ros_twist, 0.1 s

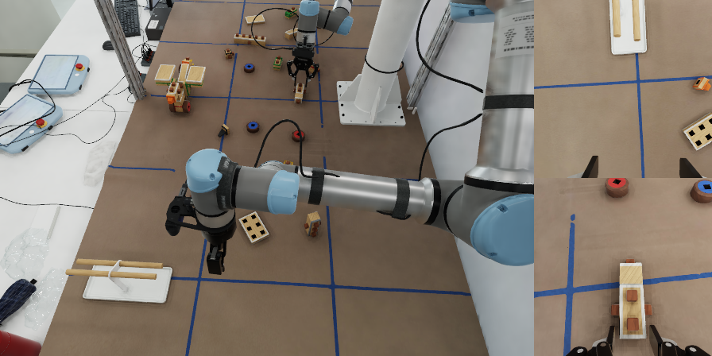R 287 -73 30, 4 38 -93, 99 -12 0, 45. L 502 810 245, 1 6 -100, -8 -100 -6, 87. Camera 385 1124 1007, 2 -57 -82, -100 -4 0

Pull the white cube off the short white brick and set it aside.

right_twist: {linear: {x: -0.003, y: 0.003, z: -0.009}, angular: {x: 0.00, y: 0.00, z: 0.00}}
right_gripper: {position: 0.046}
left_twist: {linear: {x: 0.000, y: 0.000, z: 0.000}, angular: {x: 0.00, y: 0.00, z: 0.00}}
left_gripper: {position: 0.087}
